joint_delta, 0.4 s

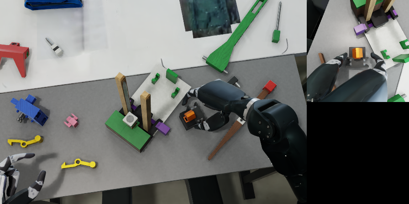R joints -29 -23 15 -11 -34 14 58, 415 -91 46, -17 47 -87, 94 35 0, 53, tips 20 84 175, 23 154 191, 2 93 123, -16 98 125, -34 101 121. L joints 15 32 7 -23 -2 -13 -3, 319 250 155, 46 -88 -9, 77 35 53, 35, tips 12 89 170, 14 144 182, 20 94 118, 37 92 111, 53 94 119. Camera 182 26 1018, 27 -3 -96, -11 -99 0

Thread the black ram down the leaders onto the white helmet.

R511508509509491490485497t500500500i500500500r500500500 L500500500500500500500503t500500500i500500500
